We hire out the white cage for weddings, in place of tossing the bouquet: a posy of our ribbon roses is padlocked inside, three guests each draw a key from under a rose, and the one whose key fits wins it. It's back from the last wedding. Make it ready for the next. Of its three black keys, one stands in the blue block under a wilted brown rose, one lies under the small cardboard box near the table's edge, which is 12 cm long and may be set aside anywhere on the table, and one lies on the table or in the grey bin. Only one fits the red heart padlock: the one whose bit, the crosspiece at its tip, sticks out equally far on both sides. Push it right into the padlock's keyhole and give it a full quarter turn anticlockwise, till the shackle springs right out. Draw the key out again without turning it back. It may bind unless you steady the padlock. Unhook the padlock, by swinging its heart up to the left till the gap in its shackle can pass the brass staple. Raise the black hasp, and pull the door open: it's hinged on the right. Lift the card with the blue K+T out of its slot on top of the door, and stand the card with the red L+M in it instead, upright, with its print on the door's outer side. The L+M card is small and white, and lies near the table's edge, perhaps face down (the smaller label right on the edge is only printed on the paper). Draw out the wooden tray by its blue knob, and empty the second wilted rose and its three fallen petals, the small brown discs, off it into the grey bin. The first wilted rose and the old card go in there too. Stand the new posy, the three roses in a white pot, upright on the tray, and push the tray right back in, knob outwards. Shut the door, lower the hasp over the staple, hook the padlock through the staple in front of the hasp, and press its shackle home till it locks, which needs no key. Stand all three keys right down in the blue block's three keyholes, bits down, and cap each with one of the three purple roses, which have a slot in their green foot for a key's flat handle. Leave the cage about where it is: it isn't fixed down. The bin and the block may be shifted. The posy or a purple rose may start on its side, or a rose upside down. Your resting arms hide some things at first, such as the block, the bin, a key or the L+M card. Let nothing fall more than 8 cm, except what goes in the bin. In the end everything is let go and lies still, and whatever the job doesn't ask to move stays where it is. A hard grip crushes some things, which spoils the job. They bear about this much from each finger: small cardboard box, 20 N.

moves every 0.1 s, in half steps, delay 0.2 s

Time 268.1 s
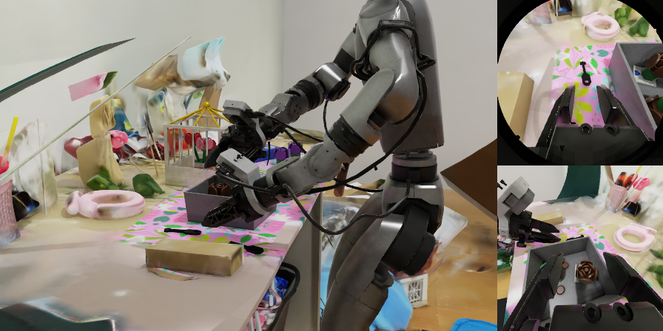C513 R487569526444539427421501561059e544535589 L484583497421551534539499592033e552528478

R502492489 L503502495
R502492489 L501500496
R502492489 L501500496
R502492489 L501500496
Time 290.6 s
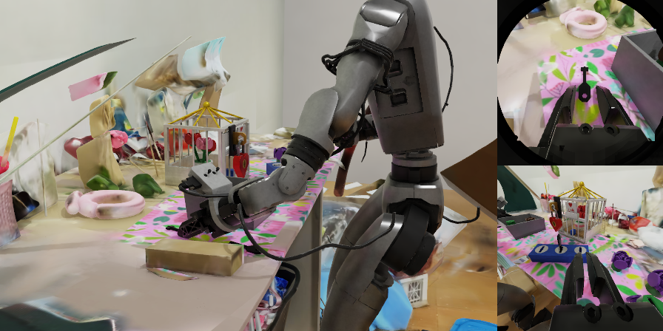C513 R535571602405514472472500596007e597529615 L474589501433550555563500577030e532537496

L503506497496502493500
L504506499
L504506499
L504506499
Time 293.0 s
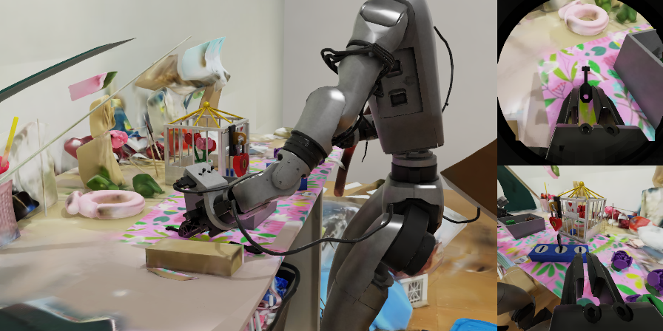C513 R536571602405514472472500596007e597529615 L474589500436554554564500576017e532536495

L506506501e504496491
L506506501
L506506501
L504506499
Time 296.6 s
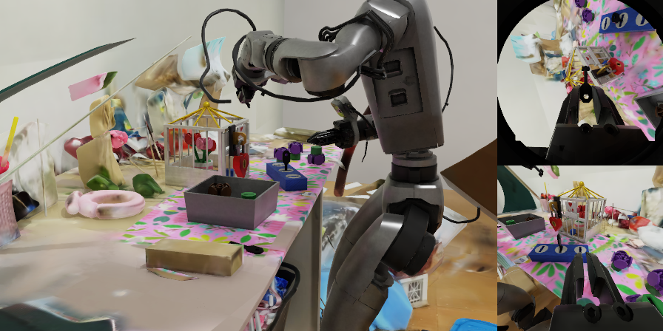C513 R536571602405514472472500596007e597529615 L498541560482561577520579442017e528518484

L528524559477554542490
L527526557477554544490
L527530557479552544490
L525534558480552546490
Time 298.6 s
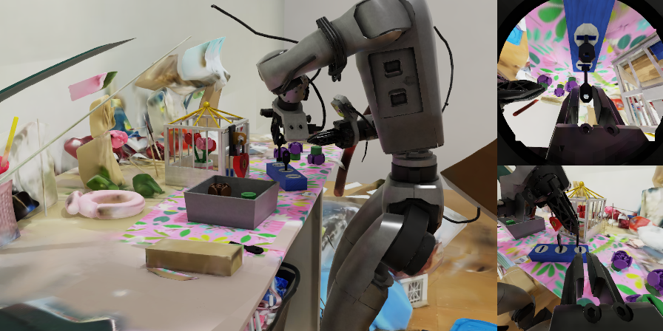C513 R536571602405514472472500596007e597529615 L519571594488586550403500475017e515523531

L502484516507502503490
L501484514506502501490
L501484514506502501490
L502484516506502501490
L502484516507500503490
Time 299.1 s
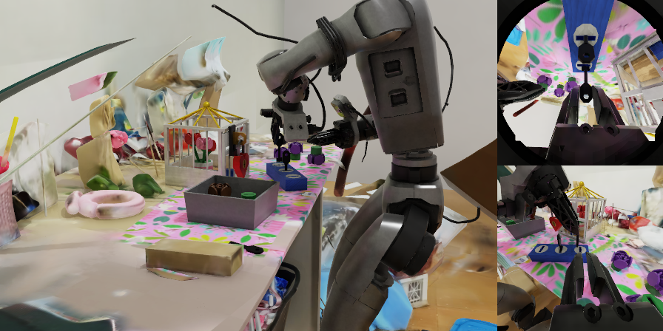C513 R536571602405514472472500596007e597529615 L519571594487586549403500475017e515523531

L499484515507500503490
L502484516508502500490
L504484516508502500490
L504484516508502500490
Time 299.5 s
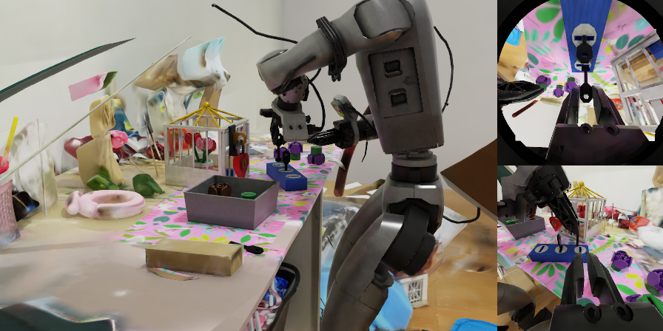C513 R536571602405514472472500596007e597529615 L518571594487586549403499475017e515523531

L502484516507502503490
L504484516506502501490
L501486514506500501490
L501486514506500501490
L499484515507500503490
L499484515507500503490
L502484516506500501490
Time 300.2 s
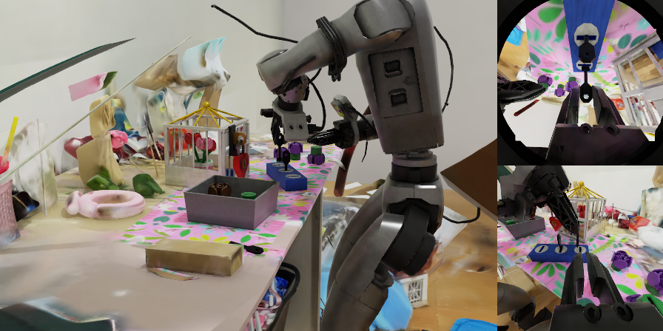C513 R536571602405514472472500596007e597529615 L519571595488586550403500476017e515523531

L504486516506502501490
L502484516506502501490
L504484516508502500490
L503484514508502500490
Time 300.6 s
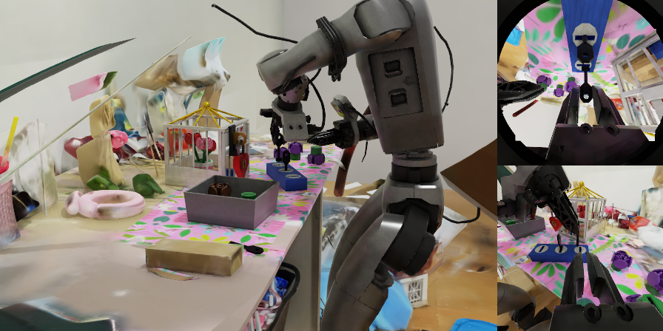C513 R536571602405514472472500596007e597529615 L518571594487586549403500475017e515523531

L504484516508502500490
L504484516506502501490
L501486514506500501490
L501486514506500501490
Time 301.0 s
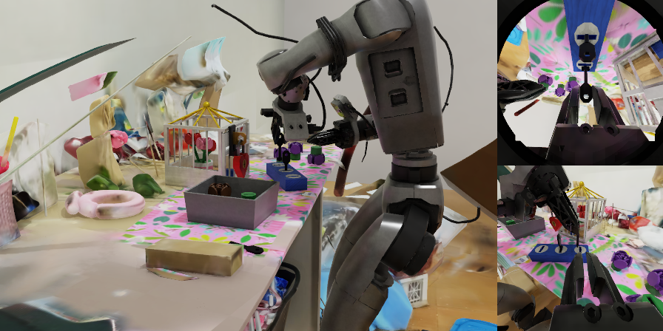C513 R536571602405514472472500596007e597529615 L519571595488586550403500476017e515523531

L501486514507500503490
L502486516507500503490
L501486514506500501490
L503486514506502501490
L503486514506502501490
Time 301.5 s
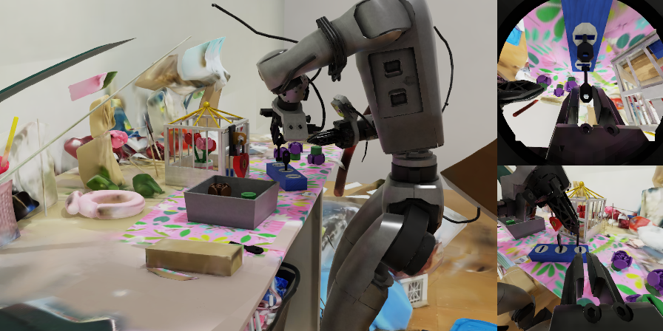C513 R536571602405514472472500596007e597529615 L518571595487586550403499475017e515523531

L503486514506502501490
L504486516506502501490
L504486516506502501490
L501486514506500501490
L503486514506500501490
L503484514508502500490
L504484516508502500490
L506484517508502500490
L502486516506500501490
L501486514506500501490
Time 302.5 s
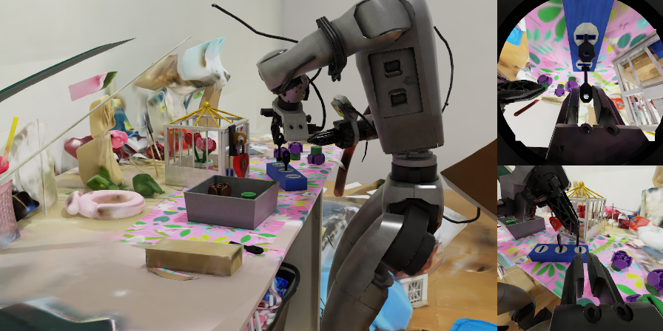C513 R536571602405514472472500596007e597529615 L519571595487586550403500476017e515523531

L501486514506500501490
L503486514506500501490
L503486514506502501490
L504486516506502501490
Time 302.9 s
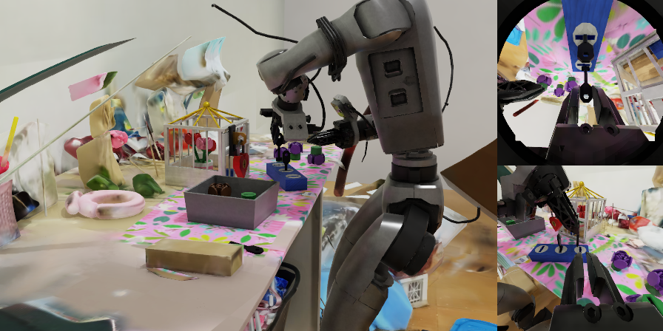C513 R536571602405514472472500596007e597529615 L518571595487586550403500475017e515523531

L504486516506502501490
L503486514506502501490
L503486514506502501490
L504484516506502501490
L504484516506502501490
L503486514506500501490
L504484516508500500490
L504484516508502500490
L504484516508502500490
L504486516506502501490
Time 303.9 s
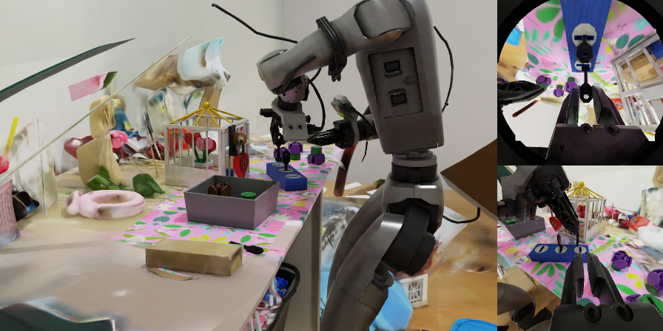C513 R536571602405514472472500596007e597529615 L518571594487586549403499475017e515523531

L504486516506502501490
L503486514506500501490
L503486514506500501490
L501486514506500501490
L504486516508502500490
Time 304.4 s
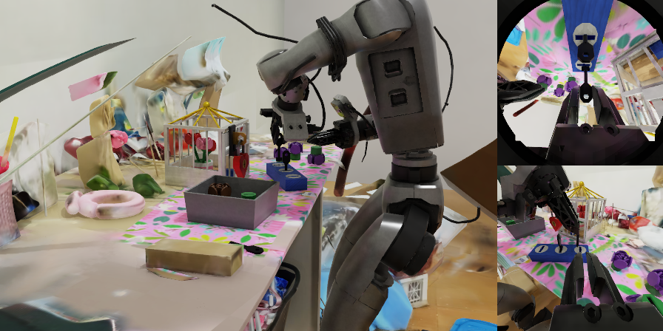C513 R536571602405514472472500596007e597529615 L518571595487586549403500475017e515523531

L504486516508502500490
L504484516508502500490
L505486513506502501490
L505486515506502499490
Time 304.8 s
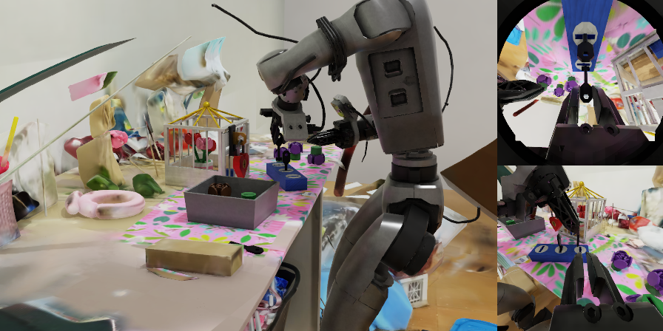C513 R536571602405514472472500596007e597529615 L518571595487586550403500475017e515523531

L505486515506502501490
L503486514506500501490
L501486514506500501490
L503486514506500501490
L503486514506502499490
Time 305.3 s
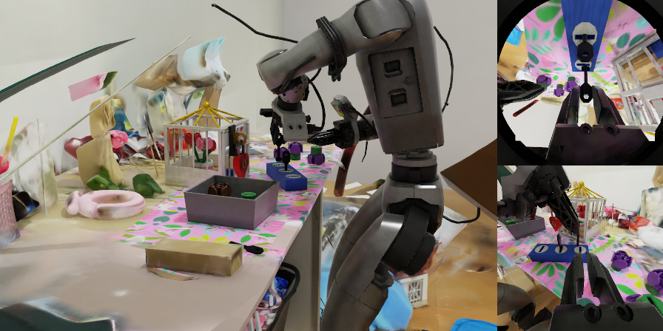C513 R536571602405514472472500596007e597529615 L518571595487586550403499475017e515523531

L503486514506502499490
L505486513506502499490
L504484516506500501490
L504484516508500500490
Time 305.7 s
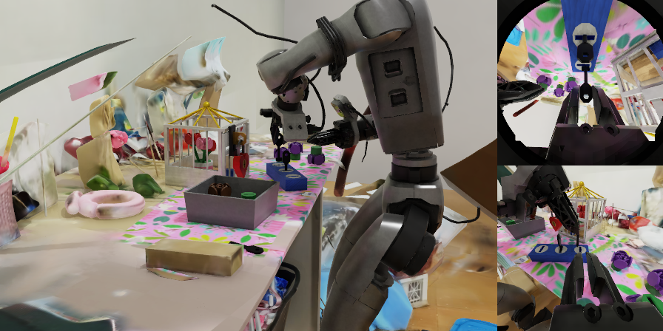C513 R536571602405514472472500596007e597529615 L518571595487586549403500475017e515523531

L504484516508500500490
L504484516508502500490
L504486516506502501490
L505486515506502501490
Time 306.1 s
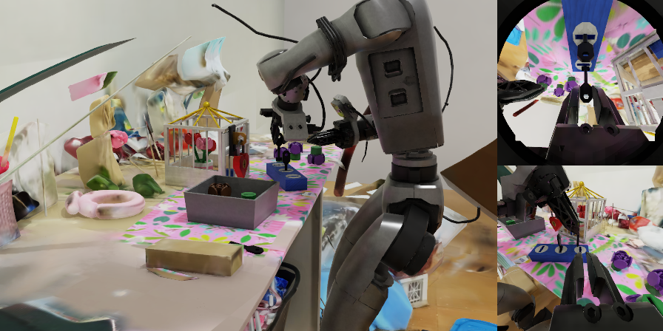C513 R536571602405514472472500596007e597529615 L518571595487586550403500475017e515523531

L503486514506500501490
L501486514506500501490
L503486514506502501490
L503486514506502501490
L503486514506502501490
L503486514506502501490
L503486514506502501490
L504486516506502501490
L504486516506502501490
L501486512506500501490
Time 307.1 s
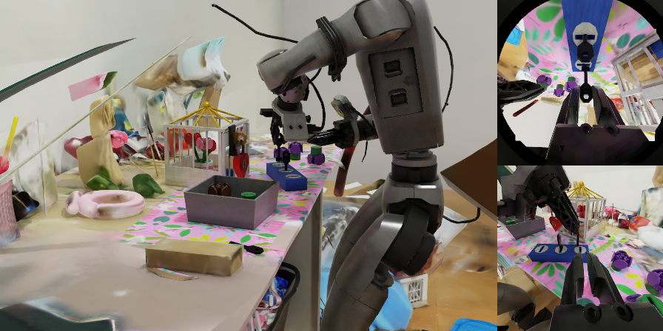C513 R536571602405514472472500596007e597529615 L519571595487586550403500475017e515523531

L501486512506500501490
L501486512506500501490
L500488510
L500488510
L501488512
L501488512
L500488510
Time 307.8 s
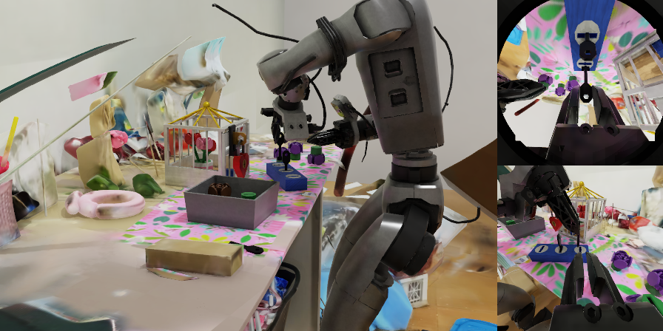C513 R536571602405514472472500596006e597529615 L519571595487585550403500476017e515523531

L498488511
L500488510
L500488510
L500488510
L501488512
L501488512
L500490510
L500490510
L500488510
L500490510
L500490510
L500488510
L500488510
L501490512
L501490512
L500490510
L498490511
L500488510
L500490510
L500490510
L500490510
L500488510
L500488510
L500492508
L500492508
L500492508
L499492506
L499492506
L502492508
L502492508
L499492506
L502492508
L502492508
L501498506504496501490
L503504503505492503490
L503508505505494503490
L503506505
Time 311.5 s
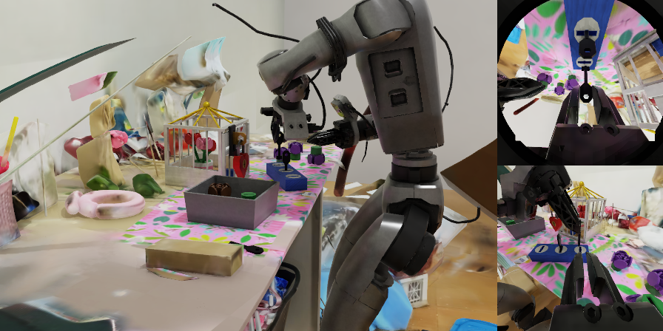C513 R536571602405514472472500596006e597529615 L519571595486585551403500474017e515523531

L503504505
L503504505
L503502505
L501500506
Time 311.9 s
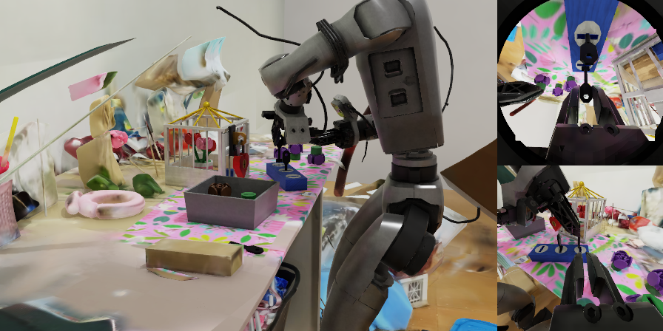C513 R536571602405514472472500596006e597529615 L519572595484584551404499472017e516525531

L503498505
L503498505
L503498505
L503498505
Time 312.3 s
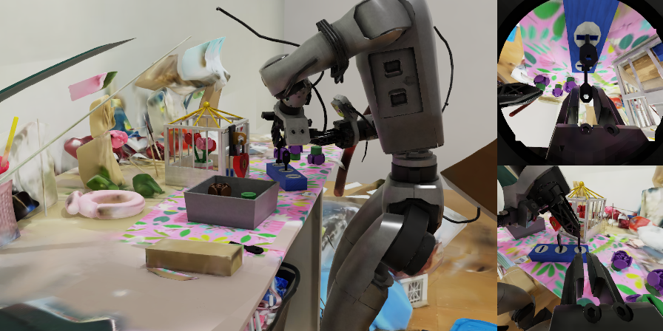C513 R536571602405514472472500596006e597529615 L519573595484584551404499472017e516525531

L503498505
L503496505
L503496505
L503498503
L503498503
L503498503
L503496503
L503498505
L504498507
L504498507
L503498505
L501498504
L503498503
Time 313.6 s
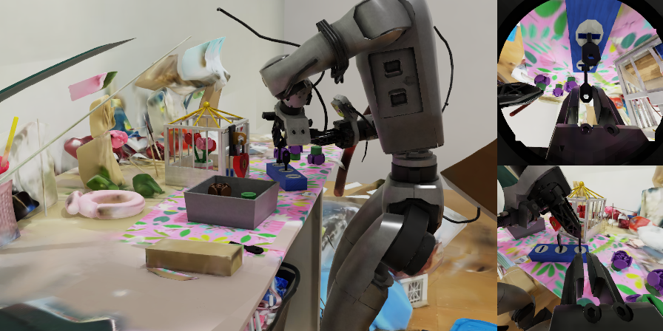C513 R536571602405514472472500596006e597529615 L519573596484584552404499472017e516525531

L503498503
L503498503
L503498503
L503498503
L503498503
L503498503
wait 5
L500500500
L500502500
L500504500
L500506500
L500506500
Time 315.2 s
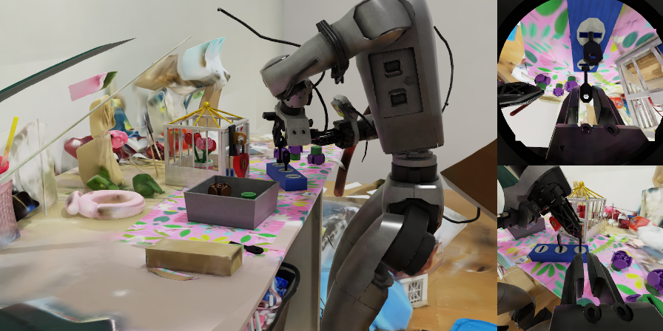C513 R536571602405514472472500596006e597529615 L519573596484584552404499473017e516526531

L500508498
L500508498
L500510498
L500510498
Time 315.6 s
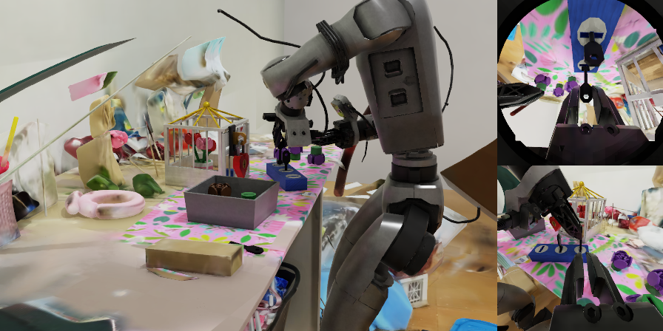C513 R536571602405514472472500596006e597529615 L519573597484584553404499473017e516526531

L500508498
L499508496
L499508496
L499508496
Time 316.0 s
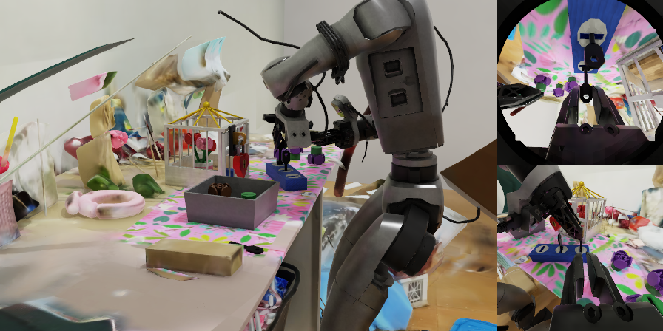C513 R536571602405514472472500596006e597529615 L519574597484583553404499473017e517526531

L499508496
L499508496
L499508494
L501508494
L501508494
L501508494
L501508494
L499508494
L501508494
L501504494
L501500494
L499500494
L499500494
